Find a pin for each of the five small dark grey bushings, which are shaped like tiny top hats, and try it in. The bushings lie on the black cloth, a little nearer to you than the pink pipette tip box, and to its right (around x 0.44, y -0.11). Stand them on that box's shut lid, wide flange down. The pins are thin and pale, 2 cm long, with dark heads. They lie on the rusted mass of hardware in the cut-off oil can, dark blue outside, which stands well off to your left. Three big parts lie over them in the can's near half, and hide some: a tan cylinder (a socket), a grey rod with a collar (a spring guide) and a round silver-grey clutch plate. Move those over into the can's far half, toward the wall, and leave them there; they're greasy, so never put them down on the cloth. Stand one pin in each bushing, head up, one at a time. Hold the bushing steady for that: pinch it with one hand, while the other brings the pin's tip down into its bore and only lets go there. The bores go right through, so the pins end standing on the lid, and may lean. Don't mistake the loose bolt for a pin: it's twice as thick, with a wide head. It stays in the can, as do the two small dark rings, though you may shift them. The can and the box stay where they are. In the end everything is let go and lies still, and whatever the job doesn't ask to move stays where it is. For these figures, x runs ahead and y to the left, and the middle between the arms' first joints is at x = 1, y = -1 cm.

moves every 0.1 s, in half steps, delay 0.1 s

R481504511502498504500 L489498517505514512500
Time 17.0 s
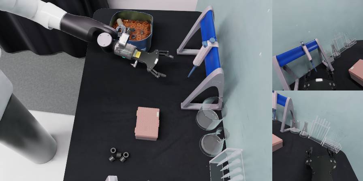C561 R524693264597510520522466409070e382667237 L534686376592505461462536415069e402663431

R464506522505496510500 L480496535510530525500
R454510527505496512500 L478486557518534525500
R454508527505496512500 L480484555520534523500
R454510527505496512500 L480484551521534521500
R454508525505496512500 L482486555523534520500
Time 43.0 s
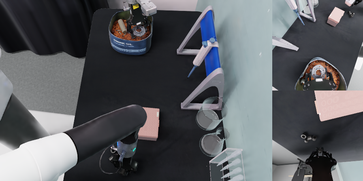C561 R493713285490595471594500467016e445609265 L506695427516595473414500450057e423603453

L504520500496480498490
L496510502
L498502500
L498502502
hold
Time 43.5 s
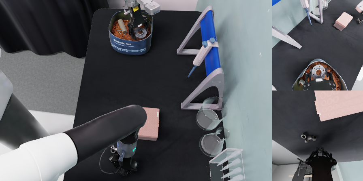C561 R493713285490595471594500467016e445609265 L507697427521594472421500439057e422604454

L500502502
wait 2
L500506502
L500510502
L500514500
L500514498
L500512498
L500512500
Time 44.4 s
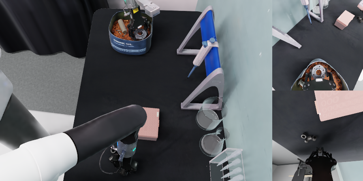C561 R493713285490595471594500467016e445609265 L507700427521594473421500439057e422605454

L500512500
L498514500
L500500500
L500500500
L498498500
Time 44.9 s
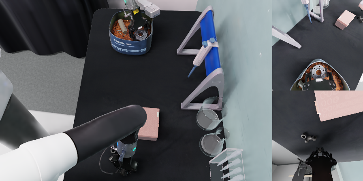C561 R493713285490595471594500467016e445609265 L507701427522594472421500439057e423605453

hold
L500500500500500500514
L500500500500500500509
L500500500500500500507
hold
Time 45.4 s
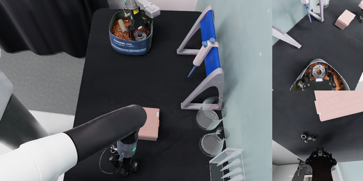C561 R493713285490595471594500467016e445609264 L507701427521594473421500439065e422605453

hold
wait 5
R512486525521504491490 L489468511
R525472550543508485490 L478434523502504500500
R530462554553512482490 L463444536512516507489
R530462554552512480490 L451472541521526513489
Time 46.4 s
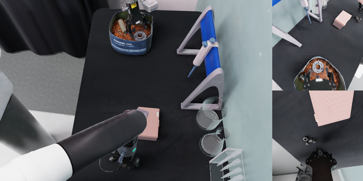C561 R496710292497599490593499464016e443610256 L504694430519595474419500442063e419603455

R526468556552512480490 L443492542529532516481
R526470558552510480490 L443494542531534516487
R524476556550510477490 L441496540531536514481
R524480556550512477490 L441496542531534512488
R522484554550512477490 L462498521518520507492
